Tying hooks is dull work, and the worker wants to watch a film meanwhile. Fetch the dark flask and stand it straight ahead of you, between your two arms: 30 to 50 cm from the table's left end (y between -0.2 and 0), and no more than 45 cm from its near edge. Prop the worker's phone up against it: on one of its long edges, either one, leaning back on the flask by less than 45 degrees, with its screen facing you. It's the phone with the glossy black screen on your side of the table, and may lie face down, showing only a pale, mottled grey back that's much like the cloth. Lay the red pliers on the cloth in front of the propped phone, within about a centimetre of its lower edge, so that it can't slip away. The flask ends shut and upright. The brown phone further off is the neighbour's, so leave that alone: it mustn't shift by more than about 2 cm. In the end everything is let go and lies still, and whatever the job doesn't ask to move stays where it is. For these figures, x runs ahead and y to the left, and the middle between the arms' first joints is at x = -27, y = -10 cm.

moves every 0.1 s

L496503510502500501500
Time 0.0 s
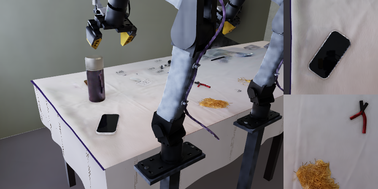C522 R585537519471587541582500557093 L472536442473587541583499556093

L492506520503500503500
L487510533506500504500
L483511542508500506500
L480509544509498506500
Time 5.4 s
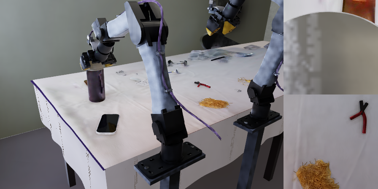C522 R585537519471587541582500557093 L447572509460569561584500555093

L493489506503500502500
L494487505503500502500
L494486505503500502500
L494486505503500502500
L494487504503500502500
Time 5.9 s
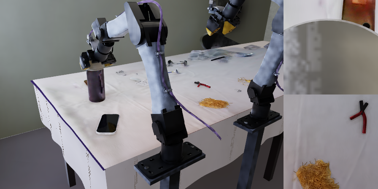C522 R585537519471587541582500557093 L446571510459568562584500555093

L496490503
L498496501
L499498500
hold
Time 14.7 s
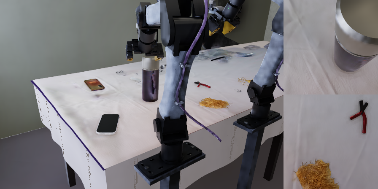C522 R585537519471587541582500557093 L500558486493572569599500511092

L483526471487507499500
L483526470487507499500
L476528466485507499500
L483525471487506499500
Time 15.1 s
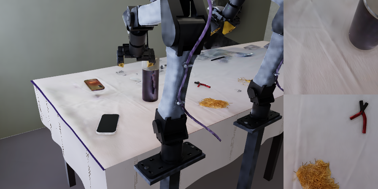C522 R585537519471587541582500557093 L492563479493578562600501509092

L484526471486507498500
L483528471486508498500
L477531467484507497500
L482529474486506497500
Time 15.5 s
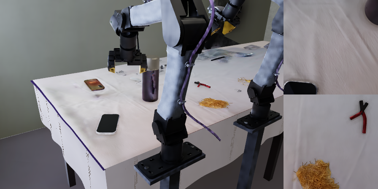C522 R585537519471587541582500557093 L484567470494584554600502508092

L483530475485507496500
L482528474486508496500
L476528470485507496500
L481521476488506497500
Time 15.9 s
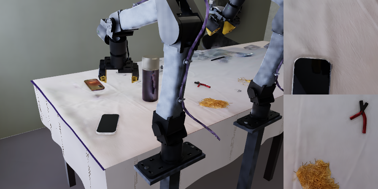C522 R585537519471587541582500557093 L477574462496590543600502505092

L484518479489507497500
L486517481489507497500
L484518480489506496500
L486518481490505496500
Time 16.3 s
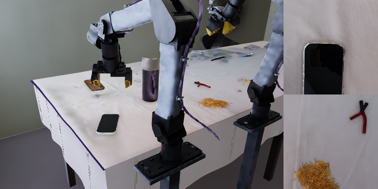C522 R585537519471587541582500557093 L471578457498593537600501502092

L489516482490505496500
L493513486492504497500
L493512487492504497500
L494512487492503497500
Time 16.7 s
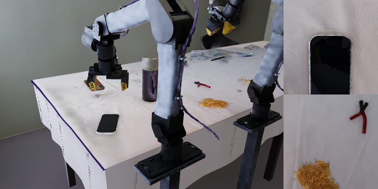C522 R585537519471587541582500557093 L469579455499594534600502499092

L493513487492502497500
L492513486492502497500
L492512486492502497500
L493512487492502497500
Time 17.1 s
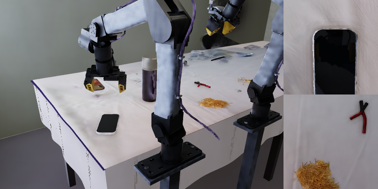C522 R585537519471587541582500557093 L467580453499595532600502499092

L496511489493502497500
L498510491493501496500
L499509491494501496500
L499509491494501496500
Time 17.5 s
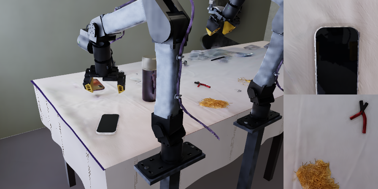C522 R585537519471587541582500557093 L466581453499595531600502498092

L499509491494501496500
L499509492494501496500
L500508493495501497500
L501505495497501498500
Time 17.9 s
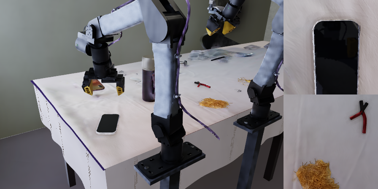C522 R585537519471587541582500557093 L466583451502596527600499497092

L501502497
hold
hold
hold
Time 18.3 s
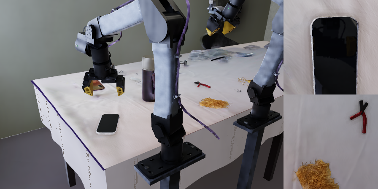C522 R585537519471587541582500557093 L466583450502596527600498497092

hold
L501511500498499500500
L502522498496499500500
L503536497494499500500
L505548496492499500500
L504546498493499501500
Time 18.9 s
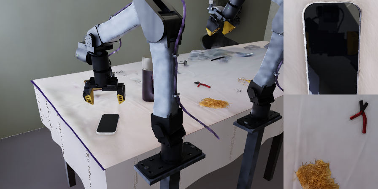C522 R585537519471587541582500557093 L467592448505598519600496497092

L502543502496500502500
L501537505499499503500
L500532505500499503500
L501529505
